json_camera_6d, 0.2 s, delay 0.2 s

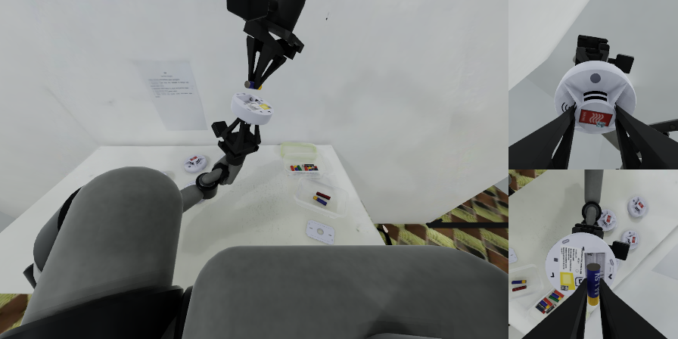R 2 -184 323, -41 71 57, -74 -63 25, 13. L -14 -121 372, 33 -66 -67, -68 32 -66, 43. Base. Camera 494, -1 -70 -72
{"right": {"position": [0.002, -0.184, 0.323], "rotation": [-0.536, 0.323, -0.780, -0.739, -0.626, 0.249], "gripper": 0.013}, "left": {"position": [-0.014, -0.121, 0.372], "rotation": [-0.647, -0.678, 0.348, -0.685, 0.318, -0.656], "gripper": 0.043}, "base": [0.000, 0.000, 0.000]}

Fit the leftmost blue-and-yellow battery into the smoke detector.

{"right": {"position": [-0.002, -0.175, 0.327], "rotation": [-0.539, 0.317, -0.781, -0.737, -0.627, 0.254], "gripper": 0.000}, "left": {"position": [-0.014, -0.121, 0.372], "rotation": [-0.647, -0.678, 0.348, -0.685, 0.318, -0.656], "gripper": 0.000}, "base": [0.000, 0.000, 0.000]}
